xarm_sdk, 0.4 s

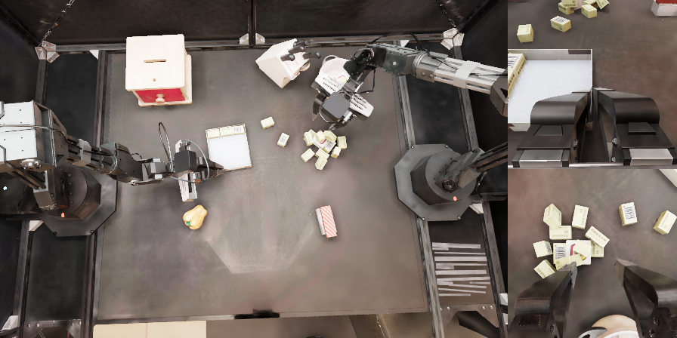R 154 -176 84, -36 35 -86, 61 79 7, 41. L 54 95 28, 10 -90 -42, -99 -11 1, 1. Camera -146 15 917, 22 -1 -98, -4 -100 0
right.set_servo_cartesian([153.8, -176.4, 84.1, 175.7, -30.0, 144.6])
right.set_gripper_position(597)
left.set_servo_cartesian([53.5, 95.3, 27.5, 178.7, -64.8, -82.3])
left.set_gripper_position(10)

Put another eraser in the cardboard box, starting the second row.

right.set_servo_cartesian([151.9, -123.2, 74.9, 175.9, -34.9, 150.9])
right.set_gripper_position(581)
left.set_servo_cartesian([53.4, 95.3, 27.5, 178.8, -64.9, -82.4])
left.set_gripper_position(0)
